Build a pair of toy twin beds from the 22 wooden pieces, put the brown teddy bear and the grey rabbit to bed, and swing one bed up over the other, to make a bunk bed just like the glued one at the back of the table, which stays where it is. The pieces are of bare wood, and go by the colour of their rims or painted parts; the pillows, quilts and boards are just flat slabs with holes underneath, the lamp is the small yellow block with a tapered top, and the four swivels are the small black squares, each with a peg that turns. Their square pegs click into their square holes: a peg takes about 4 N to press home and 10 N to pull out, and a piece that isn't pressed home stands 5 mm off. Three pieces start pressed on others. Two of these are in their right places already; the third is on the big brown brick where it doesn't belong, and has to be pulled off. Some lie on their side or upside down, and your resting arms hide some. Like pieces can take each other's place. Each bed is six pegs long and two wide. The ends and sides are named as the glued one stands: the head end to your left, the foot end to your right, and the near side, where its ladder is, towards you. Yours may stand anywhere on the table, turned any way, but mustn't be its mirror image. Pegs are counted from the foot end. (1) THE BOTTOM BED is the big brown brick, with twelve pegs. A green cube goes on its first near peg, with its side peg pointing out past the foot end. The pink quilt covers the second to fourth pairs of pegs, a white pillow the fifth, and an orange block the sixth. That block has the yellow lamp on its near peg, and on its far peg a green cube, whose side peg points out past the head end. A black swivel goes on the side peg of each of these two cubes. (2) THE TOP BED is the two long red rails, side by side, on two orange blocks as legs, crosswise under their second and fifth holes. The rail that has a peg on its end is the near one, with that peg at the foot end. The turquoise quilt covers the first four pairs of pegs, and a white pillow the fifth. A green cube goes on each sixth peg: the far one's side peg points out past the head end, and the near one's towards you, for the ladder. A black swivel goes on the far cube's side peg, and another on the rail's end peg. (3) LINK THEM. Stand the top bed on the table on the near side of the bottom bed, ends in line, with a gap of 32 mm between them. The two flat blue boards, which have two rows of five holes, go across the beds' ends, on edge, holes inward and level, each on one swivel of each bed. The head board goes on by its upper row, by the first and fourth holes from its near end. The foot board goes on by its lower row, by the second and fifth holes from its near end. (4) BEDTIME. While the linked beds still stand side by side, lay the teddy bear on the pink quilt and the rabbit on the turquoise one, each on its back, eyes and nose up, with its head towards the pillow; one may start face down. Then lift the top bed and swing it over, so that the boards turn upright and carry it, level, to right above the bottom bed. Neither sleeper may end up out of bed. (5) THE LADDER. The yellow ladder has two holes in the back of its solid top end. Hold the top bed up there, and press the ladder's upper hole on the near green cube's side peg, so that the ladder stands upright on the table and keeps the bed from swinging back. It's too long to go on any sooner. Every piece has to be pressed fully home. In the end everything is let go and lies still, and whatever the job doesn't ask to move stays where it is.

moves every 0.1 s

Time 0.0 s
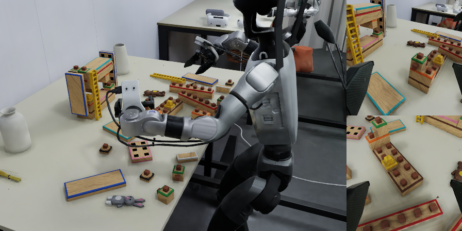C529 R515620556422545457453503588081e591611565 L471614485492509599599494508082e521613438

R508500510502504495500 L504503490492497498500
R517501520503508491500 L509505480484493497500
R532500536505516483500 L517507464470488494500
R541498546506520480500 L522505455463484493500
R547497552508523477500 L526506449458482492500e531457455
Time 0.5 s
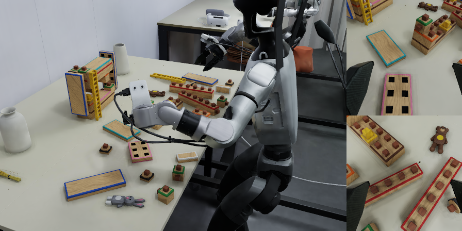C529 R527622570428565477472503596081e597603567 L477620470480548585596492527082e529608426

R547496553507524477500 L527508448457481491500e529452465
R539495545506521481500 L523504457465484493500
R530496538505517485500 L516501467474487495500
R516497522503510493500 L506497481487492499500
R507497511502505497500 L499495490494495501500
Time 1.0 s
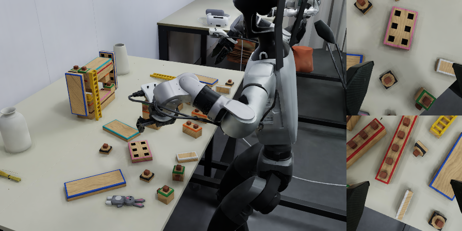C529 R540621585443582498496499600081e600592567 L487623454475582552589498545082e537594417

R502498504 L496495495499497502500
R502499502 L497497496
R501499502 L497497496
R501499502 L496497496
R501499502 L497498496
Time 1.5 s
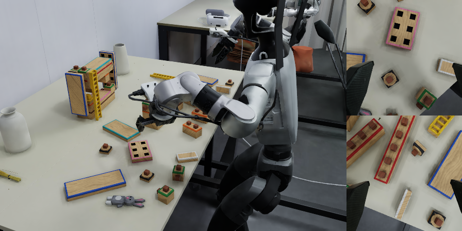C529 R541621586443582499497499600081e600592567 L486623454473582551588500547082e537594417

L498499497
L499499499
hold
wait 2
R490504490496499502500
R481507480491498505500
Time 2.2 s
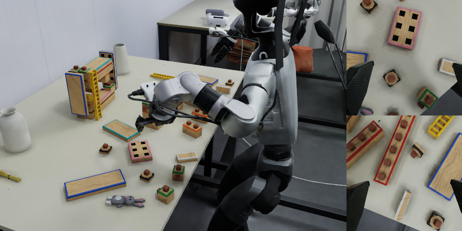C529 R539620585441581498497500600081e599593568 L486622453473582551588500547082e537593417

R467515461483494507500
R460523449478490506500
R455527440479482503500e468518505
R456529439482477500500e464512504
R455528440489471499500
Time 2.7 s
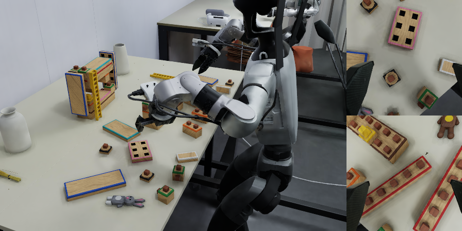C529 R519627564437570465474523594081e585601569 L486622453473582551588500547082e537593417

R454527440493468499500
R457533443504464496500
R458534445511462496500
R459533449522462497500
R460531452528462499500
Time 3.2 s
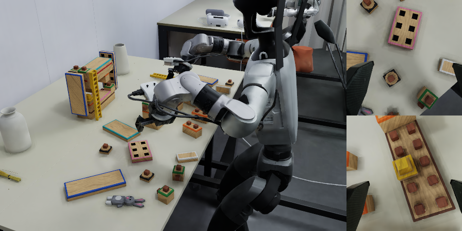C529 R496637537464575445428515568081e558602563 L486622453473582551588500547082e537593417

R469526465528470500500
R475519476524477502500
R487511491515488501500
R494503496507494501500
R498498498502497501500
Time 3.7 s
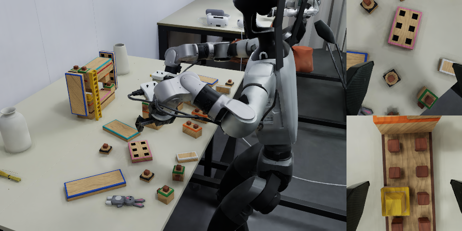C529 R489644529476587457414501550081e544599553 L486622453473582551588500547082e537593417

R498495495501497502500
R498495495501497501500
R498495495
R498496496
R498498497
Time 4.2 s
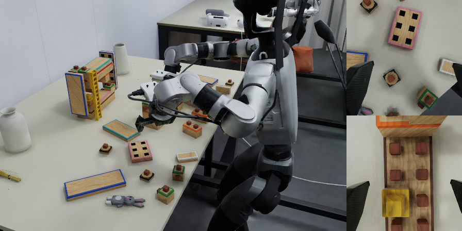C529 R488643529476587457413500548081e544599553 L486622453473582551588500547082e537593417

R499499498
hold
hold
hold
R499506498
R499512497
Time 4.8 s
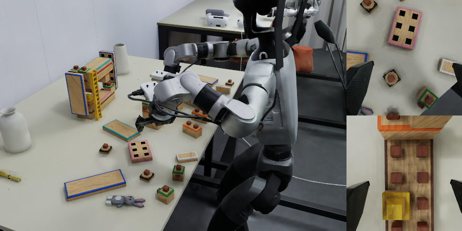C529 R488643527476587457412500547081e543599552 L486622453473582551588500547082e537593417

R498520497
R498525498
R498522499
R498517499
R499511501
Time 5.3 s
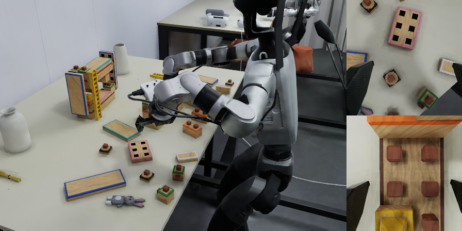C529 R487651526476587456412500547081e543603549 L486622453473582551588500547082e537593417

R500507500
R501505502
R501504501
R501504501501501500460
R502503500501500500460
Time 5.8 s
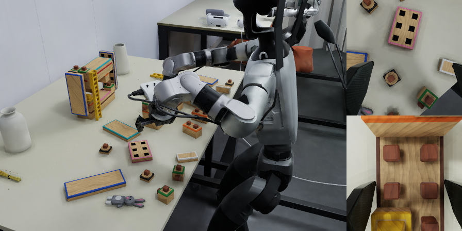C529 R487652526476587457412499548066e543603549 L486622453473582551588500547082e537593417

R502503500501500500460
R502503500500500499460
R502503501500500499460
R502502501500500499460
R502496500
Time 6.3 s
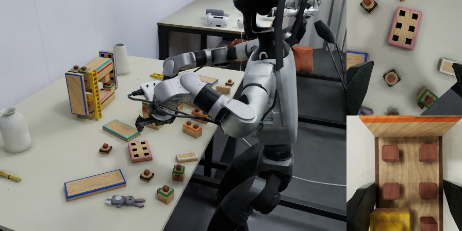C529 R487652526475587457412498548063e543603549 L486622453473582551588500547082e537593417

R502490500
R509480495
R514470489499499501490
R524477480499497502490
R533490470498495502490
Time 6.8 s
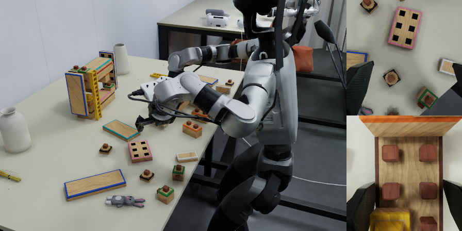C529 R494647523478588459411499547063e546602554 L486622453473582551588500547082e537593417

R526502476498496502490
R513504484498498503490
R500500493498500503490
R498496496
R496493497
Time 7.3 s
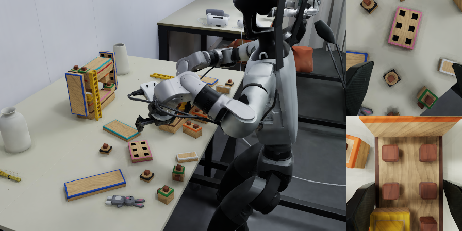C529 R501650519479588458410500545063e549606555 L486622453473582551588500547082e537593417

R496493497
R496493497
R496493497
R497494498
R498496498
R498497499
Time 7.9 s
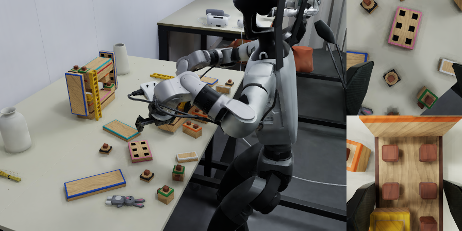C529 R500649518478587456410500545063e549606555 L486622453473582551588500547082e537593417

R499498500
hold
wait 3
R499503501
R499506500
R498509500500499500490
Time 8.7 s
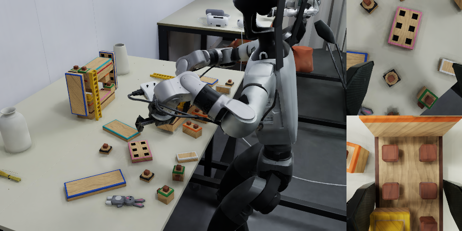C529 R499649518477587456410499544063e549606555 L486622453473582551588500547082e537593417

R499512500
R500511501
R500508501
R500505501501500500514
R500504501501500500510
